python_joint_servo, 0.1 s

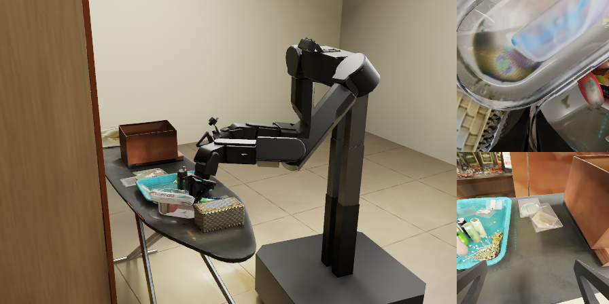R joints 3 5 -2 -104 -6 -1 32, 449 -239 107, 93 -2 -36, -3 -100 -2, 99. L joints 47 -7 -45 55 37 54 -63, 607 168 64, 38 17 -91, 40 -92 0, 6. Camera 1033 1686 823, -32 -88 -34, -94 34 0
right.servo_j([0.057, 0.080, -0.038, -1.818, -0.098, -0.015, 0.556])
right.gripper.move(0.099)
left.servo_j([0.824, -0.127, -0.784, 0.952, 0.642, 0.935, -1.107])
left.gripper.move(0.006)

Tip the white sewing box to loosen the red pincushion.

left.servo_j([0.820, -0.126, -0.784, 0.947, 0.642, 0.932, -1.106])
left.gripper.move(0.000)
